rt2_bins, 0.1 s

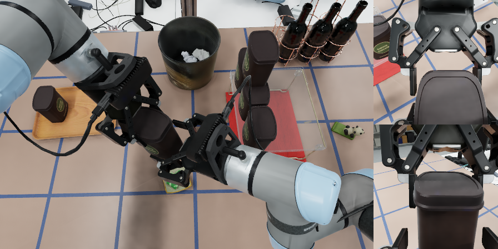R 374 67 322, 46 78 -43, 86 -50 0, 88. L 385 86 350, -25 -43 -87, -86 50 1, 71. Camera 183 1 804, 42 3 -91, -1 -100 -4

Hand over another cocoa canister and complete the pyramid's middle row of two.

0 128 128 128 128 128 128 0 127 127 129 128 128 128 163
